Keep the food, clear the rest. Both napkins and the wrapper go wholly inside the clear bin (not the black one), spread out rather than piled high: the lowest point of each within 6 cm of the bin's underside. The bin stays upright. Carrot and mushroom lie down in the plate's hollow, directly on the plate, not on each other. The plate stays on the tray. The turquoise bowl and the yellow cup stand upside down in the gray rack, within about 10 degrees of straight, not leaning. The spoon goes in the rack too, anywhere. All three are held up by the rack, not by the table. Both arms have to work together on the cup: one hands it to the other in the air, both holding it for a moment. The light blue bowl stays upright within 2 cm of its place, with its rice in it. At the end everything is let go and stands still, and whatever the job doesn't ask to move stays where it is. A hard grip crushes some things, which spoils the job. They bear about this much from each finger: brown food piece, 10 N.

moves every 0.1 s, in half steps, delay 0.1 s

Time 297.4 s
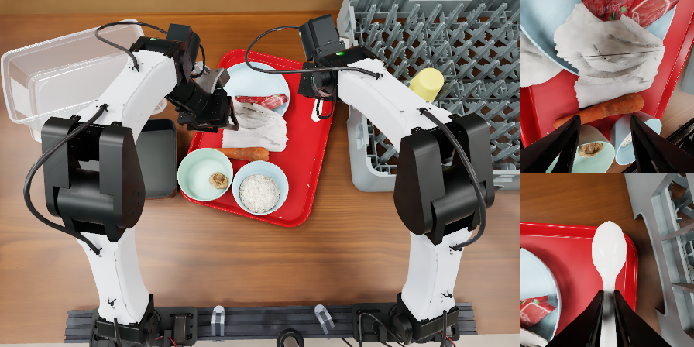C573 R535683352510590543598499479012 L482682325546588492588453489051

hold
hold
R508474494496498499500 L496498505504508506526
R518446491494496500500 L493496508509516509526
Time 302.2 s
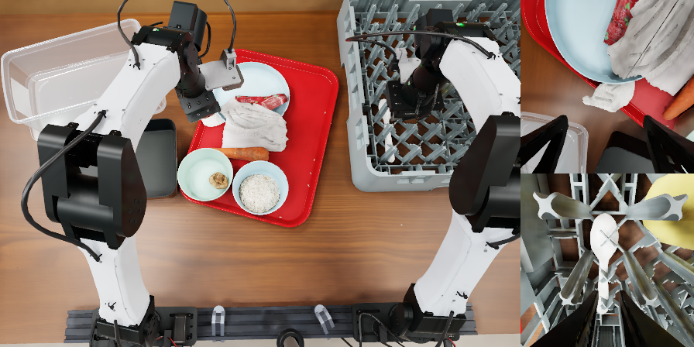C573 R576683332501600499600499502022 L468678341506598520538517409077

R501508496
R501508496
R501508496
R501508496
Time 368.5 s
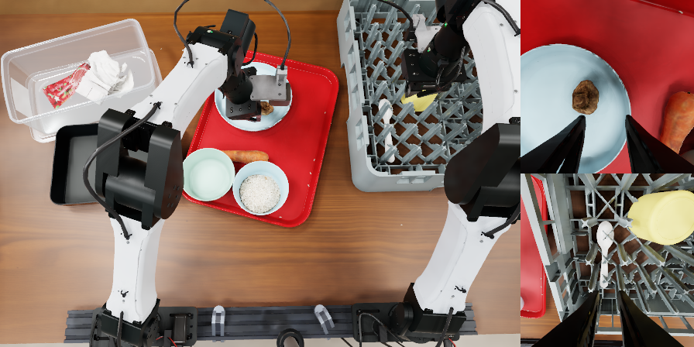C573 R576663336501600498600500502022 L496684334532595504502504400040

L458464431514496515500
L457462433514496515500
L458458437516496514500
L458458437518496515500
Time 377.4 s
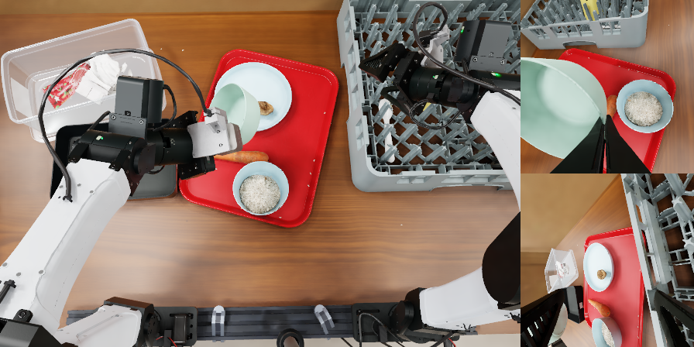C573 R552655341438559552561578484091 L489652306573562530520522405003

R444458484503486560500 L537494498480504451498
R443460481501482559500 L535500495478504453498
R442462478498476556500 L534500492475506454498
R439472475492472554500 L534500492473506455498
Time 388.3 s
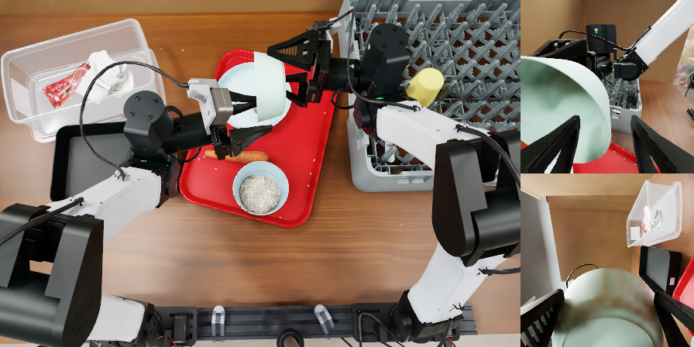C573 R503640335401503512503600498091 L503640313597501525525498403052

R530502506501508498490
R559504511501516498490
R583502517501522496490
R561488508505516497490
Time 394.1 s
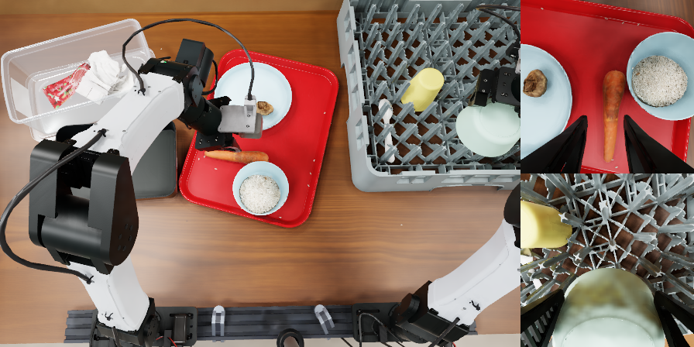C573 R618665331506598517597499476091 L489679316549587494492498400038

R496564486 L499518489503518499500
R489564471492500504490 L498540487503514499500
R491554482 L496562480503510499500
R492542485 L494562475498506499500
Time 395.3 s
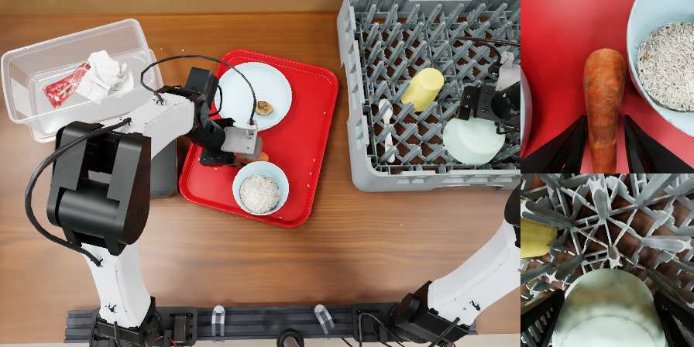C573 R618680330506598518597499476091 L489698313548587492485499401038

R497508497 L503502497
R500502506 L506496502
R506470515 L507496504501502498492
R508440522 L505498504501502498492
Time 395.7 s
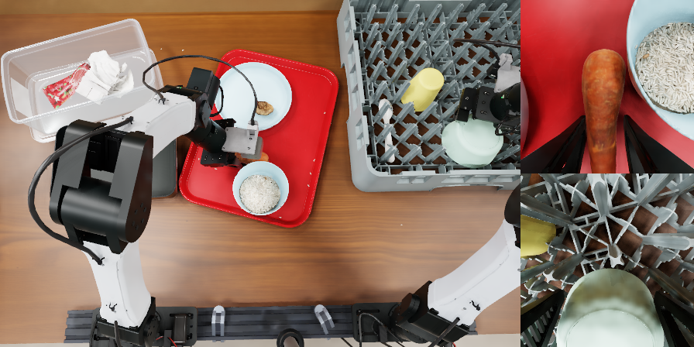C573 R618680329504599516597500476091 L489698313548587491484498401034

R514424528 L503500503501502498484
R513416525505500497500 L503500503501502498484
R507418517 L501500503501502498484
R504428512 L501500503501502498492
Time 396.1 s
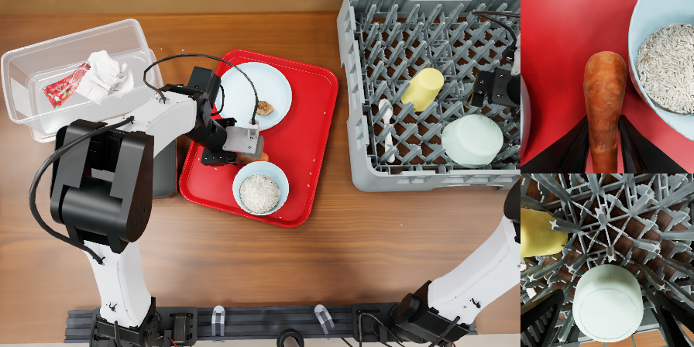C573 R619666332504599516597500476091 L490698314548587491484498401030

R504456512 L501500503501502498492
R503482509 L502500501501502498492
R501500504
R501502504
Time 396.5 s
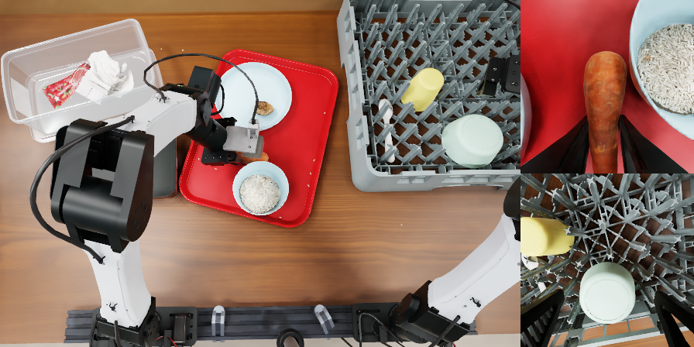C573 R619660333505598518597499476091 L490698314548587491484498401030

R501500504
R501500504
R501500504 L506474515
L508454528
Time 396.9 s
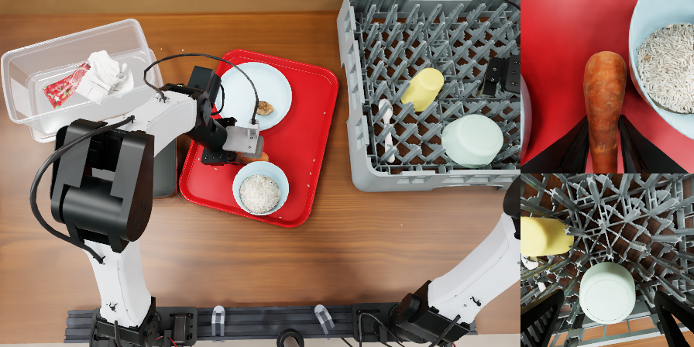C573 R619660333505598517597499476091 L490697314547587489483497401030

L508442539
L509446537505498497490
L507462523
L503470509
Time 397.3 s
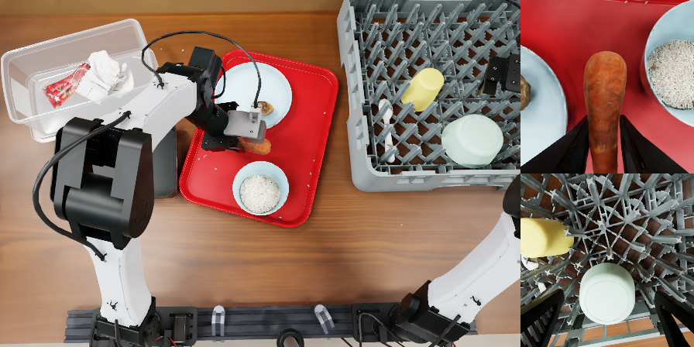C573 R619660333505598517597499476091 L491689320548587491483499401030

L501472503
L501470503
L501468503
L503468505
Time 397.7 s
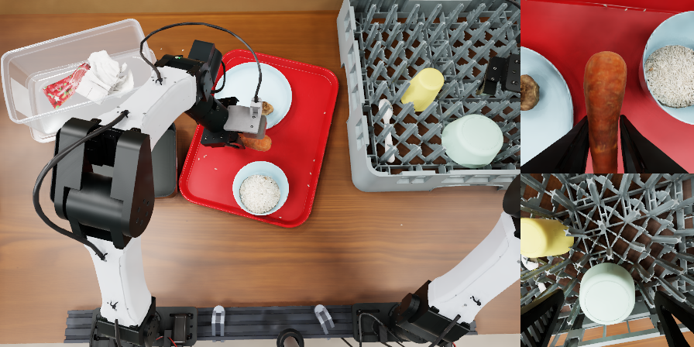C573 R619660333505598517597499476091 L491686320548587489483497402030

L503466503
L503464505
L503464505
L503468505
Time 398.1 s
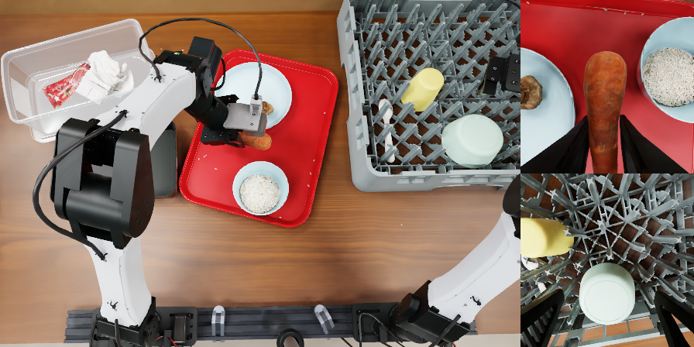C573 R619660333505598517597499476091 L491685320547587488483496402030

L503472503
L501474503
L501474503
L501474503
L501474503
L501474503
L503476503
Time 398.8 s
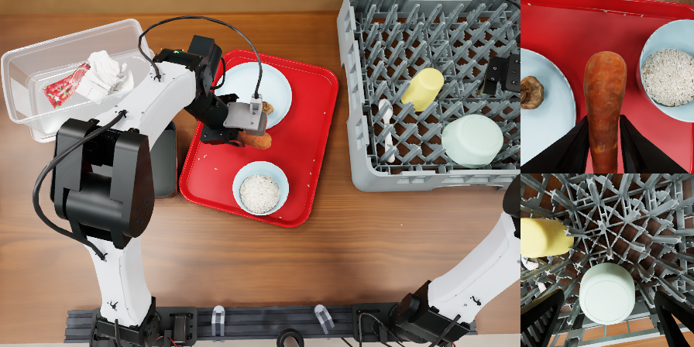C573 R619660333505598517597499476091 L491684320547587488483496402030

L501478503
L501488503
hold
hold
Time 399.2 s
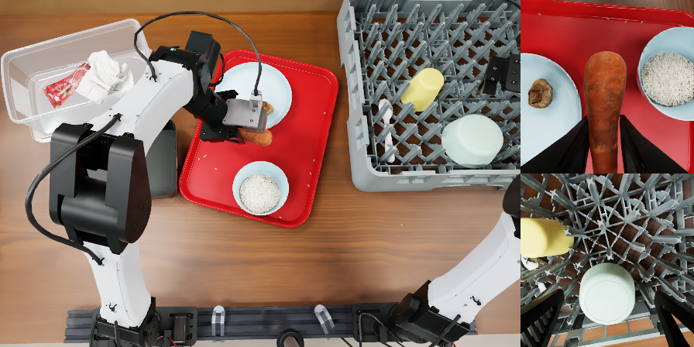C573 R619660333505598517597499476091 L491681320548587491483499401030

hold
L501500522500484500490
L502500545500468500490
L504500563500454500490
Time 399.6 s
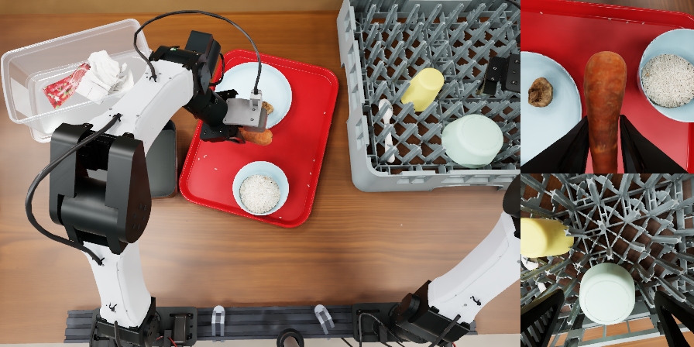C573 R619660333505598517597499476091 L492681322549587494489499401030

L502504568496446501490
L497512566492444504490
L494522568490442505490
L492536569490440505490
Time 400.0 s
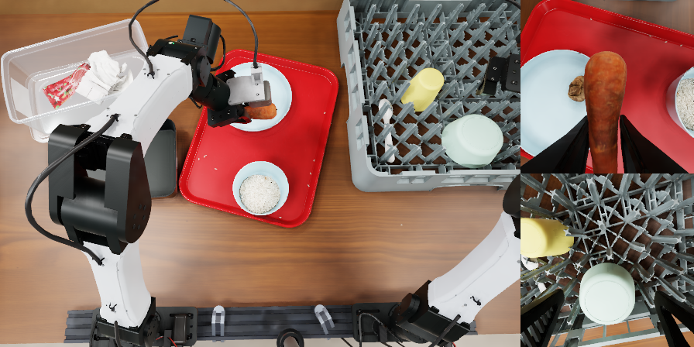C573 R619660333505598517597499476091 L494676334551585510514503401030

L492550567487440506490
L491560565485440508490
L493560565485440508490
L492560567487440506490
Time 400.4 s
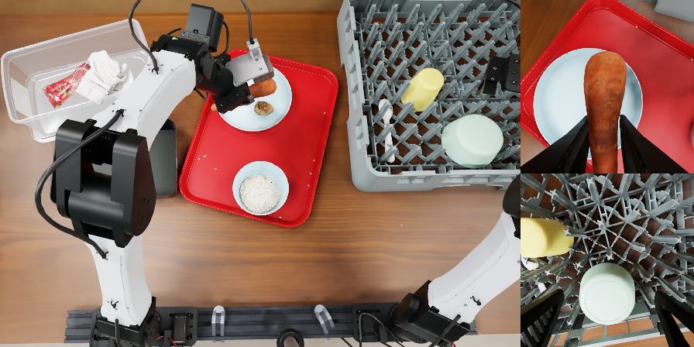C573 R619660333505598517597499476091 L494677345548585522541501409030

L492560569489438507490
L489584558491446508490
L489608545491456509490
L486618523488470511490
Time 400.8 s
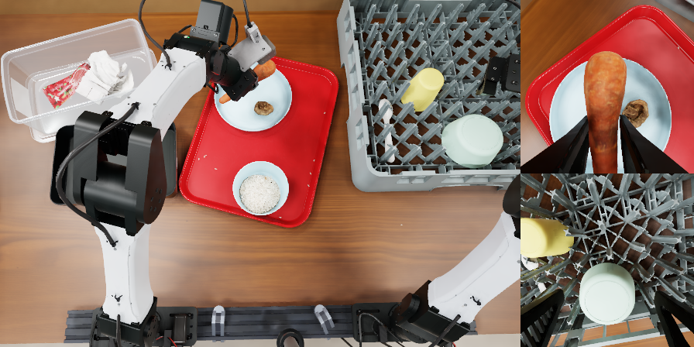C573 R619660333505598517597499476091 L495682355542584534563500422030

L484618505488482511490
L485590499492490510490
L484572490491494509490
L485566487490494511490
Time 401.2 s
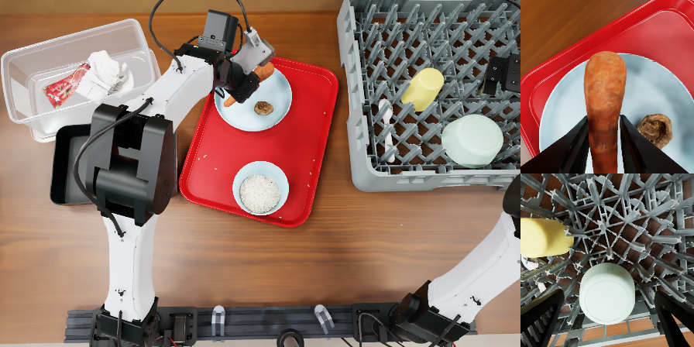C573 R619660333505598517597499476091 L495689357540585535567499426030

L485566487490496511490
L484566486490496511514
L485566487491496509512
L487558487491498509508
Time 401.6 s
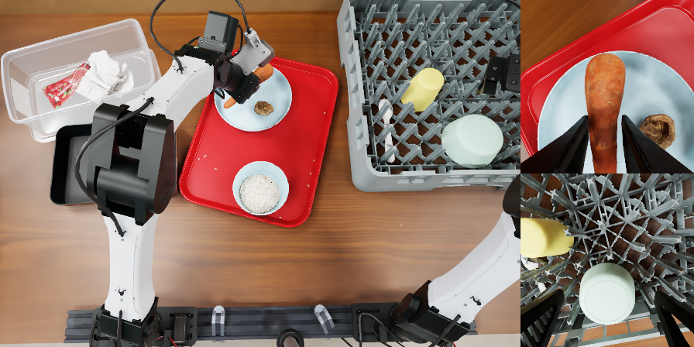C573 R619660333505598517597499476091 L494692357538586535568499427042

L491540491494498506500
L495516496
hold
L504458514
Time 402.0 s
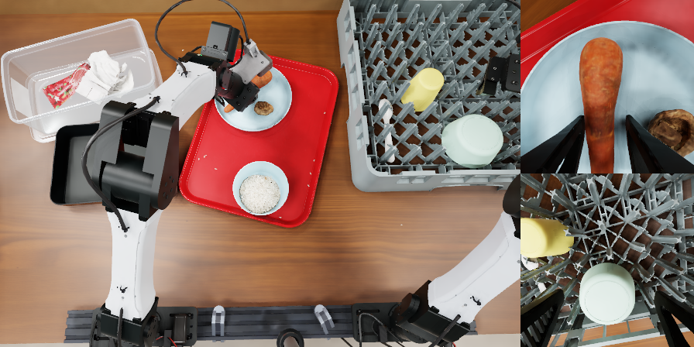C573 R619660333505598517597499476091 L493697356535588532569499428042

L511416525
L511386531
L513372536512500496500
L508412522509500497500
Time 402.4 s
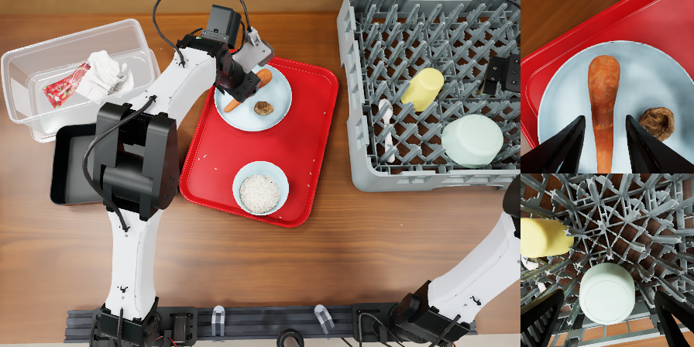C573 R619660333505598517597499476091 L493687357534590529569497427042

L507438517509500497500
L504454512509500497500
L504458512508500496500
L504458512508500496500
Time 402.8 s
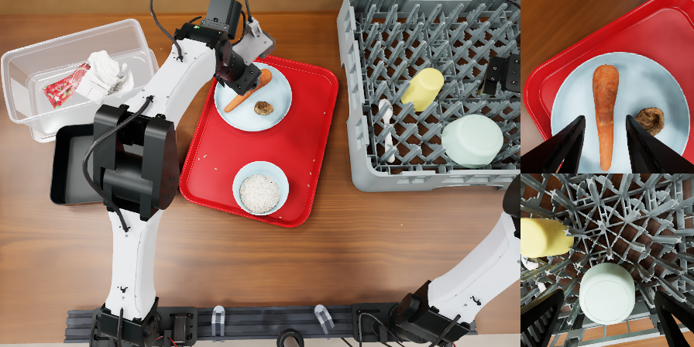C573 R619660333505598517597499476091 L494684357534589529569498427042

L504456512509500497500
L503462511508500496500
L502468507505500497500
L502470507505500497500
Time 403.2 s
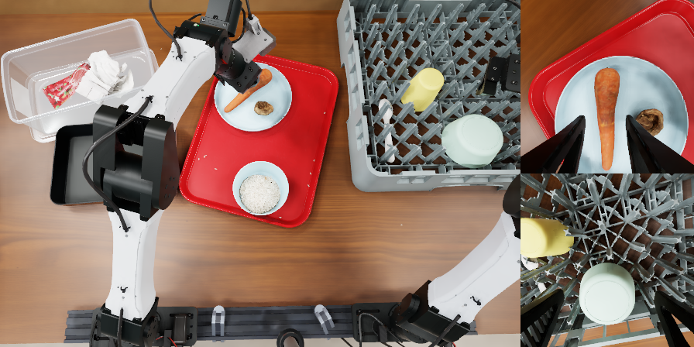C573 R619660333505598517597499476091 L494682359534589530569498427042

L501478504
L502484501
L500488500
L500492500
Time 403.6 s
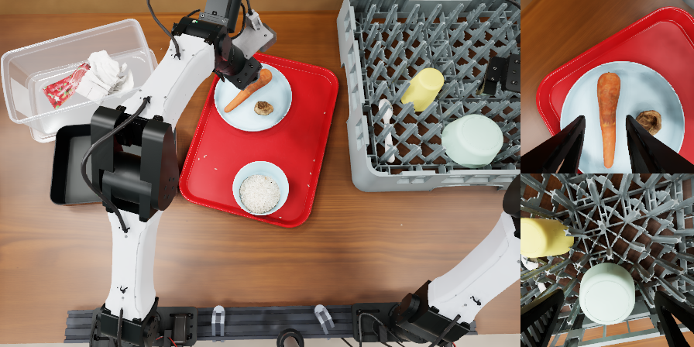C573 R619660333505598517597499476092 L494680359535588532569499427042

hold
hold
hold
hold
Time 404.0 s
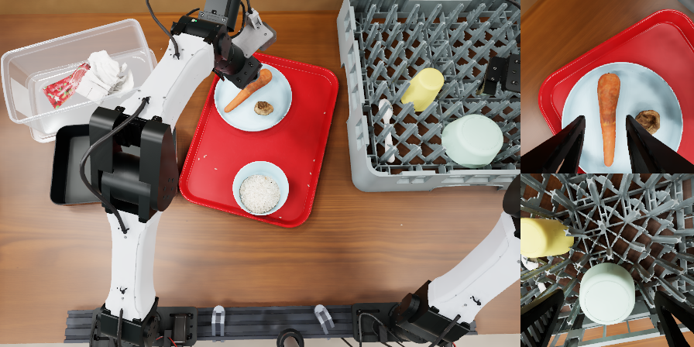C573 R619660333505598517597499476092 L494679359535588532569499427042

hold
hold
hold
hold
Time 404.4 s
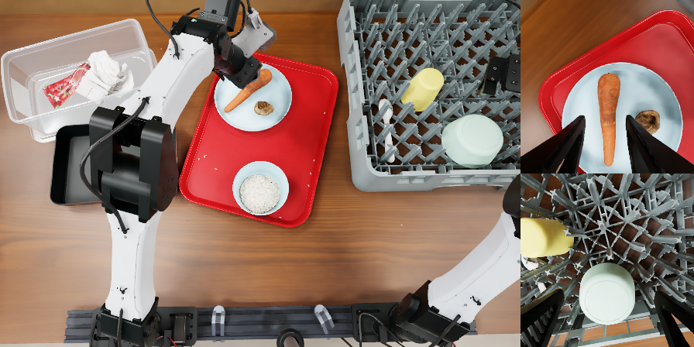C573 R619660333505598517597499476092 L494679359535588532569499427042

hold
hold
hold
hold
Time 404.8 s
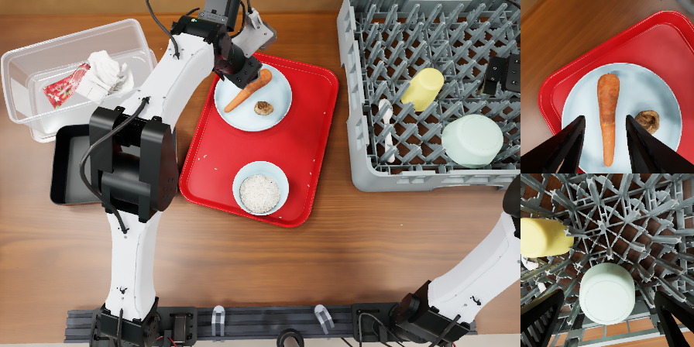C573 R619660333505598517597499476092 L494679359535588532569499427042

hold
hold
hold
hold
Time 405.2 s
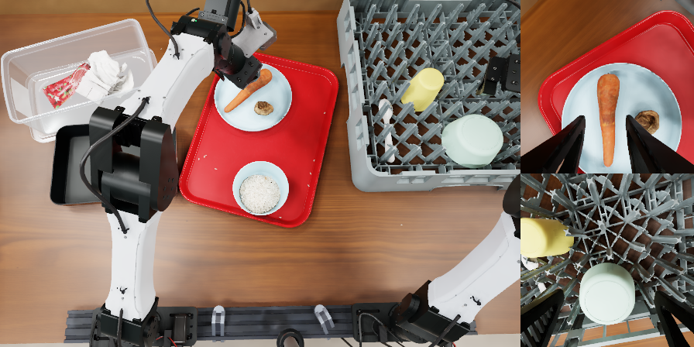C573 R619660333505598517597499476092 L494679359535588532569499427042

done
